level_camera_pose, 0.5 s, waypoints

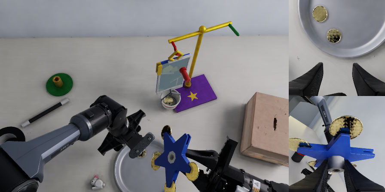R 72 534 136, -91 -15 38, 39 -61 69, 24. L -61 768 257, 11 99 3, -72 10 -69, 45. Camera 862, -1 88 47, 100 1 0
R518633284409485538539439569024 L485692314511599503428510431045

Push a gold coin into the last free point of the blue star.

R515655281405515527505419559012 L495703311500600500413500451045
